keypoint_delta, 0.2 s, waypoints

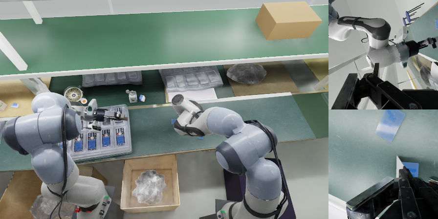R 213 1153 603, 35 93 10, -88 36 -29, 4. L -189 960 527, 99 0 -10, 4 94 33, 82. Camera 1221, 2 85 52, 100 -3 0

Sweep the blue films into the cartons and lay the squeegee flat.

R477506490494502503502498505 L500500501500496497500505500
